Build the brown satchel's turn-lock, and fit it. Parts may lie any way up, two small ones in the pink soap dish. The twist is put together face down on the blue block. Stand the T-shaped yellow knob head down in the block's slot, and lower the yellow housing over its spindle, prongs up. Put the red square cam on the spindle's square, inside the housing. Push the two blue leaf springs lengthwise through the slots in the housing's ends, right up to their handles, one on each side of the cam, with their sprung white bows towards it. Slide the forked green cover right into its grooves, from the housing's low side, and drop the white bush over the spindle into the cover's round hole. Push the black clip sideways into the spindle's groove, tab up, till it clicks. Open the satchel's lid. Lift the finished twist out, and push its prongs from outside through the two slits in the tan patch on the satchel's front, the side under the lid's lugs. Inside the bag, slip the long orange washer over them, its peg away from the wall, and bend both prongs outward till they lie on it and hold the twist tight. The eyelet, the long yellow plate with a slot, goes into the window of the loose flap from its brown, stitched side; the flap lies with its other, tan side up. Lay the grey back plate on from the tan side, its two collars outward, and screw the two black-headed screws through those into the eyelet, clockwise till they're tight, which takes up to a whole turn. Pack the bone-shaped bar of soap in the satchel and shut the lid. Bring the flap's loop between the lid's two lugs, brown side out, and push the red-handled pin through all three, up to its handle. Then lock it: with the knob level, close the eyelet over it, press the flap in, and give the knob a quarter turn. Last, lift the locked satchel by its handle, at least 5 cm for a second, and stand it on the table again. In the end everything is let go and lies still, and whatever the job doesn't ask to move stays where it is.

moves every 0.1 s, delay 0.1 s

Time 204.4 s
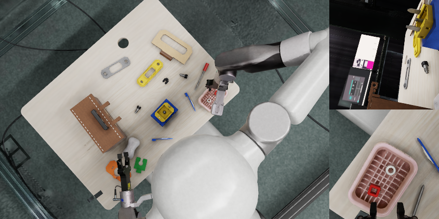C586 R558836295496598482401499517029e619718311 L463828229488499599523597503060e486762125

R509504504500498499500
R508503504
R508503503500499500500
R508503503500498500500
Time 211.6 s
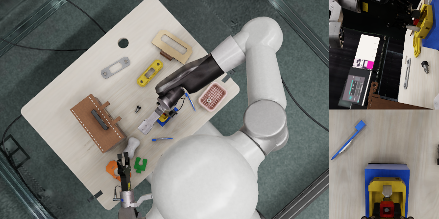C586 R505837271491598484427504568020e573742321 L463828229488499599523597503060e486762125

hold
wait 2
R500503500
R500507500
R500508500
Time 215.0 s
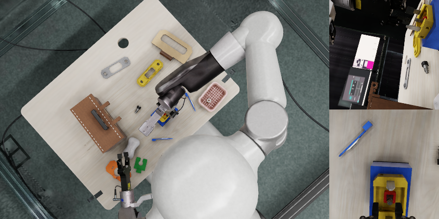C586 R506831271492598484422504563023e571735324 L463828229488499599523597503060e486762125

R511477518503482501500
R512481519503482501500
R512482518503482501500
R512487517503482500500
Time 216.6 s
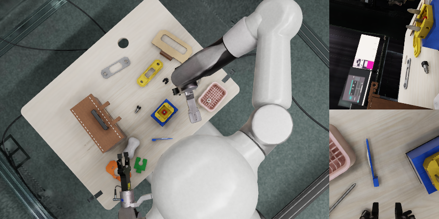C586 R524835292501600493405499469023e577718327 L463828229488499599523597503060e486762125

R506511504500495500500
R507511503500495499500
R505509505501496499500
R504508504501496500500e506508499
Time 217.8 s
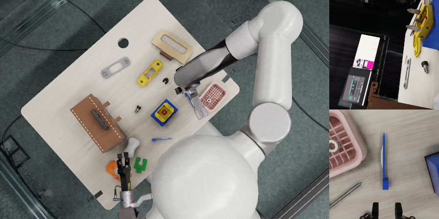C586 R527842295503600495410500456023e580725326 L463828229488499599523597503060e486762125

R502501501
hold
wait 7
R502509496
R503517493
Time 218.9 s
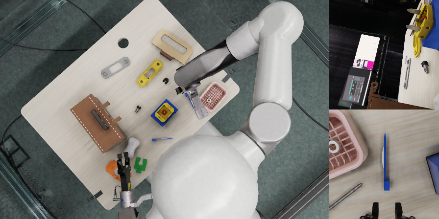C586 R528843295503600495410500457023e580726326 L463828229488499599523597503060e486762125

R503517491
R502514494
R501513496
R501511497e501511498
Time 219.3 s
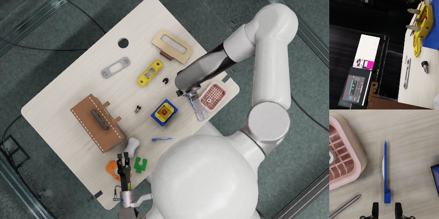C586 R529849293503600495410501457023e578729325 L463828229488499599523597503060e486762125

R500508497e502509498
R500507497
R500507498
R499507498
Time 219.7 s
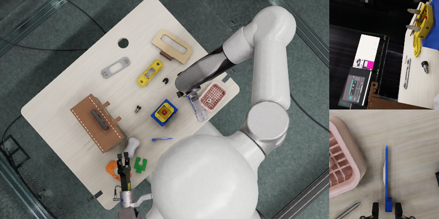C586 R529852293503600495410501457023e578732325 L463828229488499599523597503060e486762125

R499508499
R499506499
R499502499499499501477
R499500499499499501477
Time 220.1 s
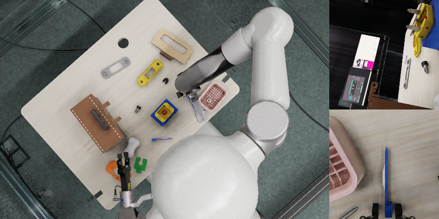C586 R529854293503600495410500456018e577734324 L463828229488499599523597503060e486762125

R500500500500500500487
R499500500500500500492
R499500500500500500492
R499500500500500500492
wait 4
R499489500 L506486509498505506500
R499478500 L512471518496510511500
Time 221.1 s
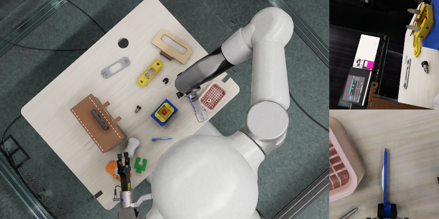C586 R529854292503600494410500456009e578733324 L464827230489500599522597502060e486761124

R498476501500506501492 L512465521496511512500
R497480503500512501492 L512469520497511511500
R498487503500510500492 L508478514498508508500
R497490503500512500492 L507479516498508509500
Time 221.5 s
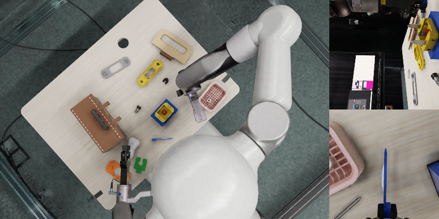C586 R529846293502600494406500465009e582730325 L468816238504505600507600495060e481755120

R497491503499516501492 L509477520497511511500
R499494502499511501492 L506481516499508508500
R499494501499511500492 L504482518499508509500
R498492501499516500492 L506482524498511511500
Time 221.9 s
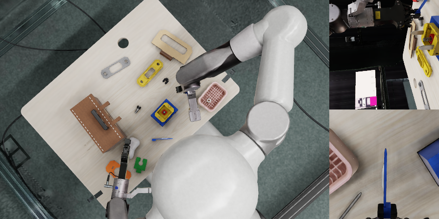C586 R528844294501600493402500482009e585729325 L471809244514509598494599491060e475753120

R499494501500511500492 L503484519500508508500
R500496501499511500492 L502487521500508509500
R499495501499515500492 L505488527498511511500
R497495503499518501492 L502484535500512514500
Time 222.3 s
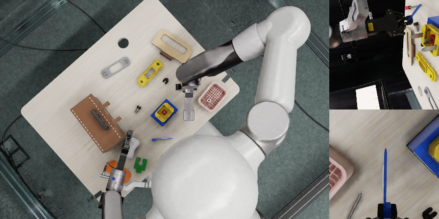C586 R527841295500600492400500501009e587729324 L473804253526515595479597490060e469755123

R497497502499518501492 L501488537501512514500
R499498501499511500492 L500492524501507508500
R499499500499510500492 L501494525501507508500
R498500502499515500492e509507496 L507499530500511511500
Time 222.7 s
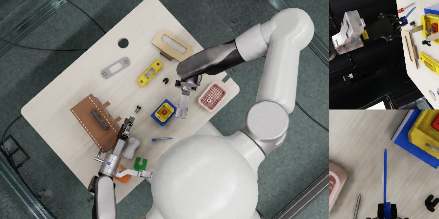C586 R526840296498600492403500522009e590730324 L474800264536521591463593494060e463761132

R499501502500511501492e508507496 L503495525501507508500
R500503501499511500492 L505498525502506508500
R499503501499514500492 L511504529501509510500
R498502502499511501492 L508500526501508508500
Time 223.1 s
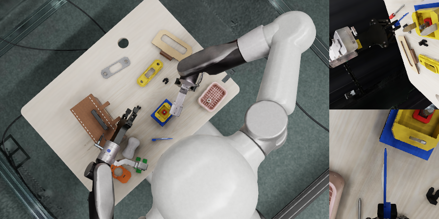C586 R525841297496600492408500540009e592732323 L476801274544526586450587499060e459766141

R500502501499511500492 L509501526502507508500
R500503502499513500492 L513507526501508509500
R499503502500511500492 L515504526501508507500
R500502501500506500492 L507501516501504504500
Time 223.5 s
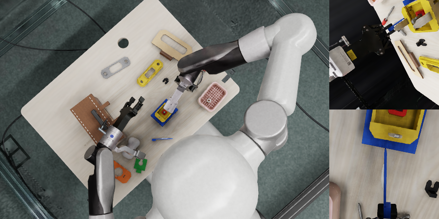C586 R525842298494599491416500555009e593733322 L481803284550531581441580506060e456771153

R499501500500505500492 L506501513501503504500
R499501501499506500492 L507504512501504504500
R499501501499506500492 L508503513501504504500
R499501501500505501492 L507503511501503503500
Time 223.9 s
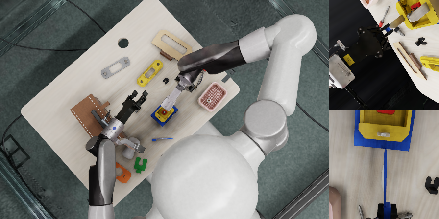C586 R524842298494599491421500561009e594734321 L483805289552533579436576510060e454772160

R500501500500504501492 L506502509501503502500
R501501500 L505501508500502502500
R500501500500503500492 L504501507500502502500
R500500500500503500492 L505501507501502502500e495499509
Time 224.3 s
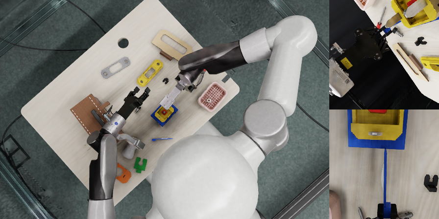C586 R524843299493599492424500565009e594735321 L485806293553535577434574513060e453773164

R500500500500503500492 L504502507501502502500
L503501505
L501500502
hold
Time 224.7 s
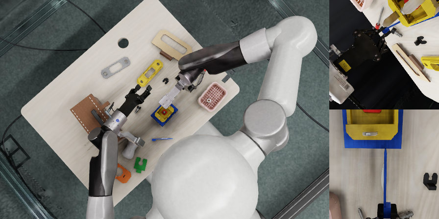C586 R524843299493599492426500568009e594735321 L486806295554535576433572515060e452773167

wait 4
R497501498
R495501496499499501492
R496501497
hold
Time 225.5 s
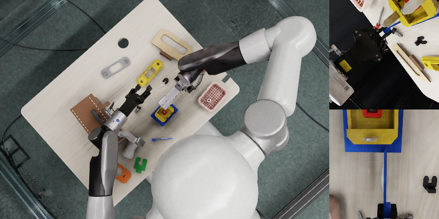C586 R523843298492599491426500567009e594736321 L486806295554535576433572515060e452773167

hold
hold
R497500498
R495500495
R495500494
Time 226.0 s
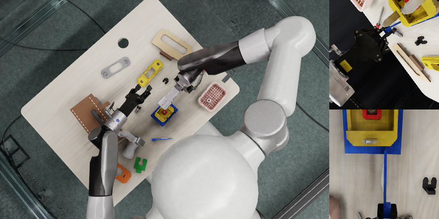C586 R523843298492599491426500567009e594736321 L486806295554535576433572515060e452773167

R495501494
R496500496
R498500498
hold
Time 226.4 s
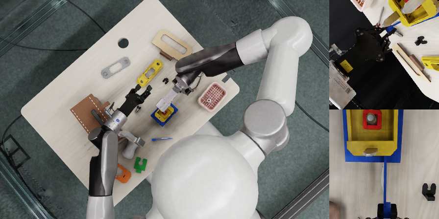C586 R521843296492599491426500567009e592737321 L486806295554535576433572515060e452773167

hold
R496500496
R493500492
R490500490
R490500489
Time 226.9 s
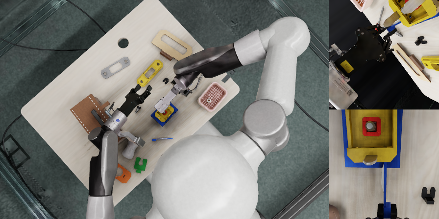C586 R519843294492599491426500567009e590738321 L486806295554535576433572515060e452773167

R490500489
R490500489
R489499487
R488499486
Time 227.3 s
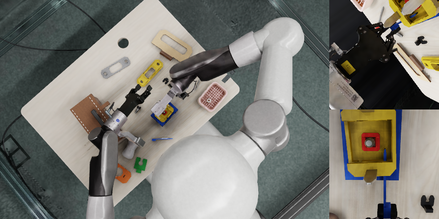C586 R517844291492599492427500568010e587740321 L486806295554535576433572515060e452773167

R488499486
R490499489
R493500493
R494500493
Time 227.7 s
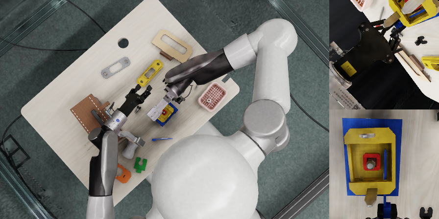C586 R513843287492599492426500567010e583743321 L486806295554535576433572515060e452773167

R495500493
R494499493
R494499493
R494500494
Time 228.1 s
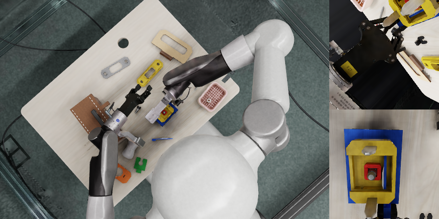C586 R511843285492599491426500567010e581744320 L486806295554535576433572515060e452773167

R495500495
R497500497
hold
hold
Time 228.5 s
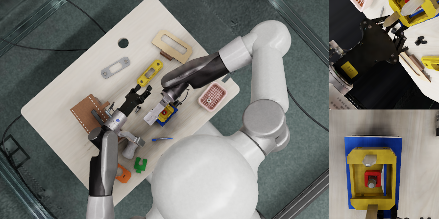C586 R510843283492599491426500567010e580745320 L486806295554535576433572515060e452773167

hold
hold
R499500500500500500514
R500500500500500500505
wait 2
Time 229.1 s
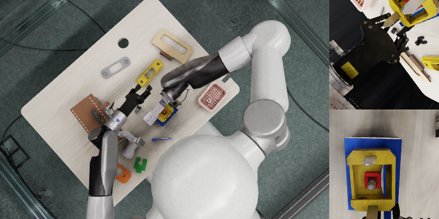C586 R509843283492599491426500567016e580745320 L486806295554535576433572515060e452773167

hold
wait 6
R503489503
R506478506
R505472516500501500500
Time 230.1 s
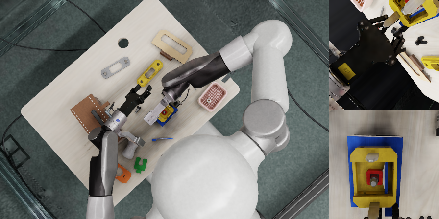C586 R510841283492599491426500567014e581743321 L486806295554535576433572515060e452773167

R503471523499502501500
R502472526499502502500
R502475528499503502500
R502477531499504501500
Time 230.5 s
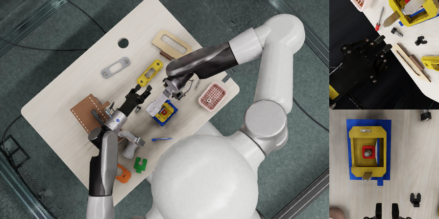C586 R512830291491599489427501568014e587735323 L486806295554535576433572515060e452773167

R502479533499504501500
R502486537499505502500 L501503493496497499461
R503493539499505502500 L501506486492493498461
R505497539498505502500 L502508482491492497472
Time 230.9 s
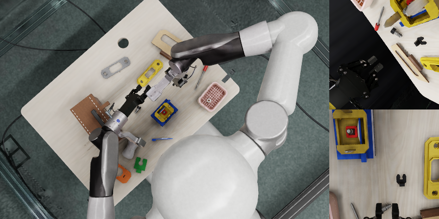C586 R513824303488598487430501572014e593730323 L486807294552537577433573510040e454773165

R503498524499503501500 L502510478489490496491
R501499510 L501511475487488495500
L502512474486488495500
L502513474486489496500
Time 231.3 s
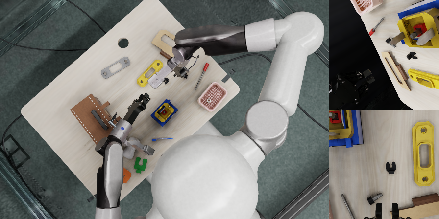C586 R514824311486598486433501574014e596728322 L486811286542547577437577487022e460774157

L503512475486489496500
L503511476485489495500
L503511478485489495500
L502511479486489495500
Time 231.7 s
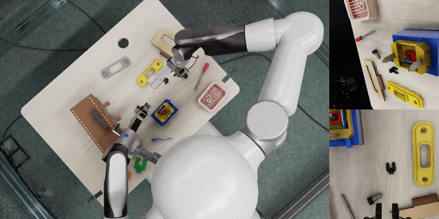C586 R514823311486598486433501574014e596728322 L487816276533561572446575461022e467775150

L502511479486490495500
L501511479485490495500e509501496
L501510480485490495500
L501511481485490496500
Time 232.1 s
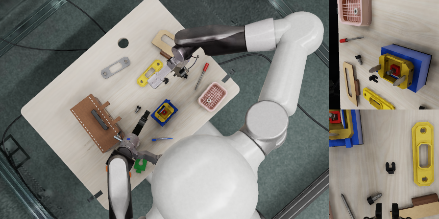C586 R514823311486598486433501574014e596728322 L487821267528574562459567438022e472776148

L501511481485490496500
L502510481485490495500
L501511481485490495500
L501511482485491495500e491500505
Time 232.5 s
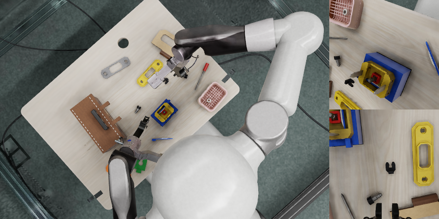C586 R514823311486598486433501574014e596728322 L487826259525584547473553420022e475777150

L501512482485491495500e484498505
L497513480484491497500
L498513480484491497500
L499513482484492496500e445483512
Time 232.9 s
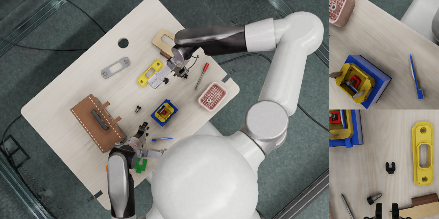C586 R514823311486598486433501574014e596728322 L488831251526591532489535407022e470777152

L493514482485494499500e444479515
L491513485487495500500
L494510488489496499500
L495508492491497499500e477489514
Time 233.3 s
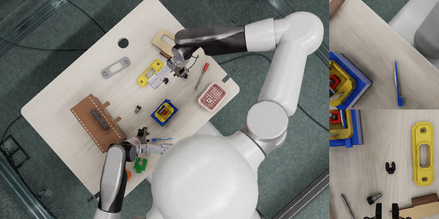C586 R514823311486598486433501574014e596728322 L488835245528595516500516401022e453771158

L494508495493499500500
L494507496494499501500
L497507495494499500500
L497506496494499499500
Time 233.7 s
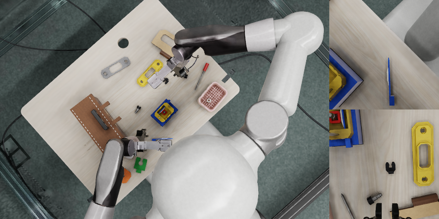C586 R514823311486598486433501574014e596728322 L487839243529596507503506400022e447768163

L497507496494499499500e487492513
L497504498496499500500
L496501499
L498500498e496496501
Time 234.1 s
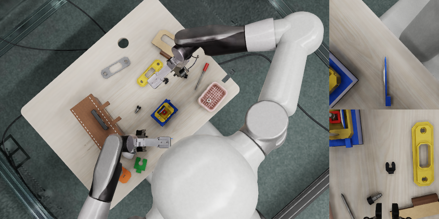C586 R514823311486598486433501574014e596728322 L486840242530595501504500400022e443766167

L500500498
hold
hold
hold
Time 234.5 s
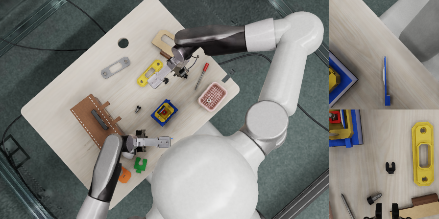C586 R514823311486598486433501574014e596728322 L486840242530595501504500400022e443766167

L507510499
L513519499
L516519498
L513515499e494496511
L510514500e490493513
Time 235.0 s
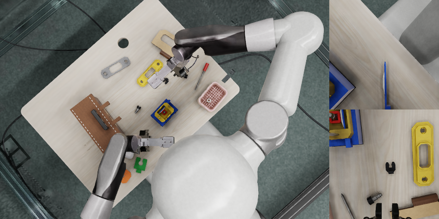C586 R514823311486598486433501574014e596728322 L491846242530595501505500400022e444767168

L502512500
L503509499
L504507500
L504508499e495496508
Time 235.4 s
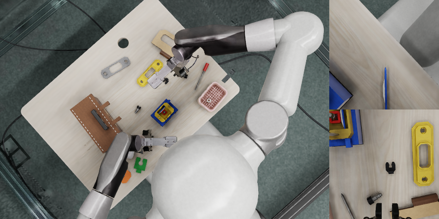C586 R514823311486598486433501574014e596728322 L492850242529596501504500400022e442766172

L504508499e493494509
L500507500
L501507500
L502504501500501500478
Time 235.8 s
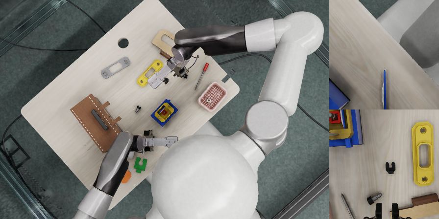C586 R514823311486598486433501574014e596728322 L493853242529596501504499400022e441765174

L502502500500501500478
L501501500500500500488
L501501500500500500492
L501500500500500500492
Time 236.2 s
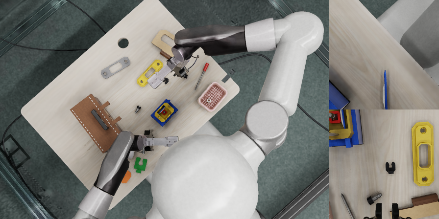C586 R514823311486598486433501574014e595728322 L494854242529596501504500400009e441765174

L500500500500500500492
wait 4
R497503493495504498500 L501490499
R494506486489507496500 L500479500
R492509482487508495500 L503472500500493500492
R492510482487508495500 L506471499500486500492e490490494
R491510481486508495500 L510475496499483499492e492491493
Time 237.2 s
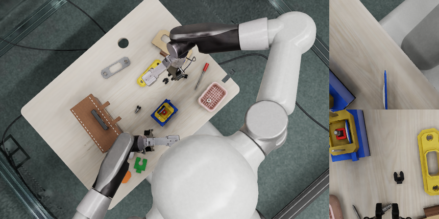C586 R511825306490596473441516579014e591731323 L495846242529596503511499401009e440764173

R492510482486509495500 L508478497499483500492
R492510482487509495500 L506483498500482499492
R493510482487508494500 L504488498500482499492
R492510481486508494500 L496495499500481499492
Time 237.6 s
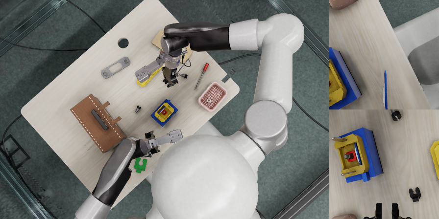C586 R508829299492590457453535581014e585736323 L497838241528595509536499407009e439763168

R491510481486508495500 L492499501500481499492
R496507488492505497500 L487505501500482499492
R499503496 L487507502501485499492
L487508501501488499492
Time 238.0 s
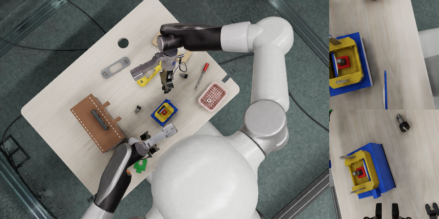C586 R505831293493583445462549578014e580740322 L494838243526595518559499419009e443765162

L489507500500491499491
L491506500500493500491
L492505501500494500491
L494505500500494500491
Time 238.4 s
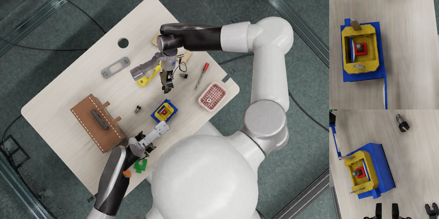C586 R505831293493583445462549579014e580740322 L489840244524595522568500427009e446766157

L493505501500494500491
L495504500500494499491
L495503501500495499491
L498502500
